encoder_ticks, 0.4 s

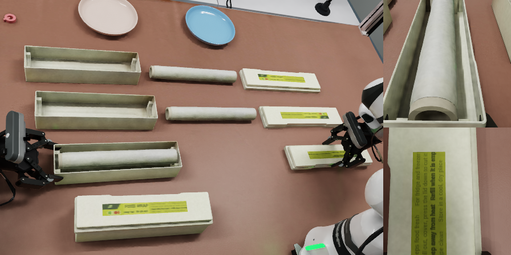R joints -39 12 7 -155 31 154 -152, 304 -685 21, -1 29 -96, 100 1 0, 79. L joints 52 80 -56 -160 -6 202 115, 290 170 31, 3 -87 -50, -100 -4 0, 81. Camera -113 183 892, 48 -36 -80, -17 -93 32
1606,2181,2129,281,2398,3799,324,79,2640,2962,1406,228,1983,4350,3352,81

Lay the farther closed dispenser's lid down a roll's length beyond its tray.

1589,2198,2143,289,2400,3808,313,39,2636,2956,1414,227,2010,4349,3327,40
